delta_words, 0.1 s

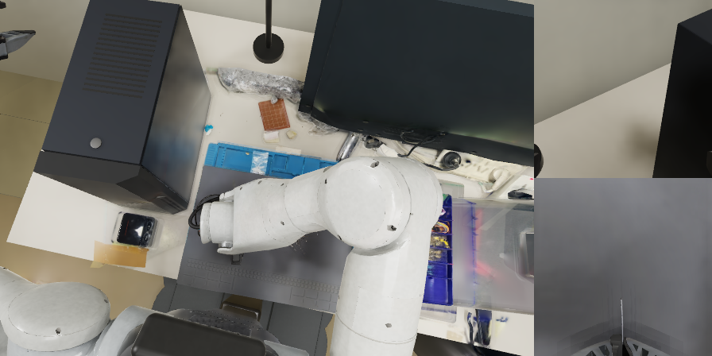R -61 893 76, 0 100 -1, 1 1 100, 0. L -452 540 420, 58 57 59, 71 1 -70, 80. Camera 910, 0 97 24, 100 0 0

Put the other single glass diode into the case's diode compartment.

R tipaway 0 close 1
